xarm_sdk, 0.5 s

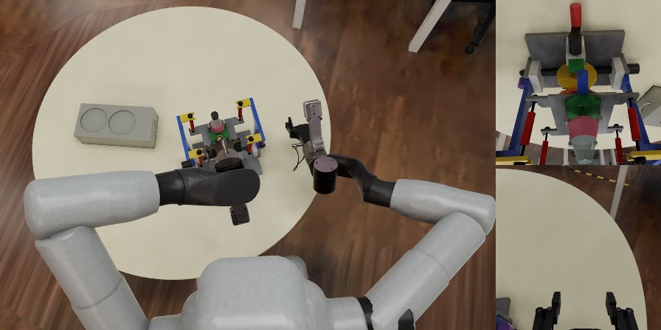R 544 -199 150, 86 5 -50, 6 -100 0, 52. L 452 35 259, 63 10 -77, -14 99 0, 22. Camera 63 -4 1176, 33 -2 -94, -11 -99 -2
right.set_servo_cartesian([544.3, -198.8, 150.1, 179.9, -59.7, 3.4])
right.set_gripper_position(631)
left.set_servo_cartesian([451.9, 34.9, 259.2, 179.7, 39.9, -171.9])
left.set_gripper_position(260)

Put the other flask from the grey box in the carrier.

right.set_servo_cartesian([544.2, -198.6, 150.0, 179.9, -59.7, 3.4])
left.set_servo_cartesian([452.0, 35.4, 249.8, 179.4, 39.9, -172.1])
left.set_gripper_position(0)
